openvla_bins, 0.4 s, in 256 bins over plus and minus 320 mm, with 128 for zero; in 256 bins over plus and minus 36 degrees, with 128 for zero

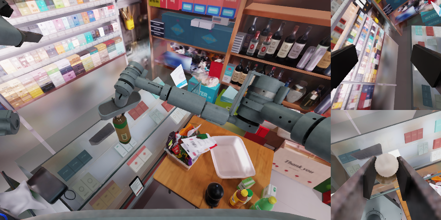R -218 20 723, -32 26 91, 82 -41 41, 30. L -422 -250 464, -3 -31 95, 71 67 24, 88. Base. Camera 1125, 0 -71 -70

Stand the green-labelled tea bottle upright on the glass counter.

128 129 129 128 127 128 0 128 128 128 128 128 128 254 128 128 128
